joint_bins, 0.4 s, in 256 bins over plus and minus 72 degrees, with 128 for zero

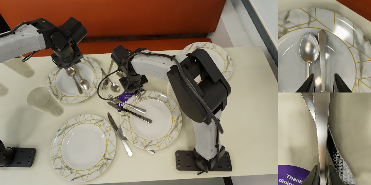R joints 42 117 79 -45 2 11, 301 -100 18, 13 7 -99, 51 -86 0, 13. L joints -36 119 99 -63 -19 -70, 380 165 94, 29 20 -94, 58 -82 0, 23. Camera -47 -145 688, 44 2 -90, 2 -100 -2

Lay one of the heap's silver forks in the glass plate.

128 125 134 118 128 128 0 128 128 128 128 128 128 61
